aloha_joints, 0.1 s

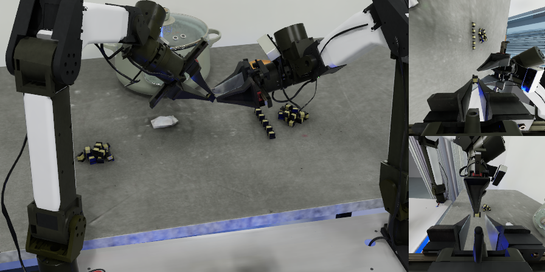R joints 20 96 52 7 -67 -37, 305 -28 161, -2 97 -23, 100 3 1, 32. L joints -30 97 75 -36 38 -43, 300 -1 166, 3 -75 -67, 3 -67 75, 12. Camera -756 208 748, 83 -16 -53, -19 -98 0
[-0.526, 1.686, 1.307, -0.633, 0.665, -0.752, 0.14, 0.348, 1.681, 0.913, 0.122, -1.175, -0.650, 0.37]

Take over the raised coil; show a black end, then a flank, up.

[-0.526, 1.686, 1.307, -0.633, 0.665, -0.752, 0.00, 0.292, 1.654, 0.923, -0.005, -1.220, -0.758, 0.37]
